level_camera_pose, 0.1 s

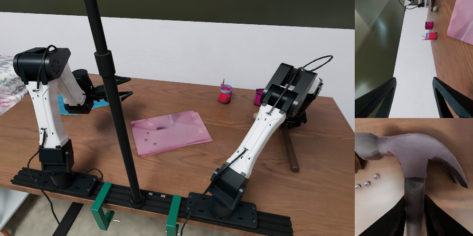R 458 629 723, -3 97 25, 98 7 -19, 28. L -203 479 800, 92 0 38, 0 100 -1, 60. Camera 655, 0 63 78, 100 0 0
R615657431497597525598507481028 L449620450592500538500600499060

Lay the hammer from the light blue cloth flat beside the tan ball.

R614658431496597524598509482000 L449620450592501538500600498060
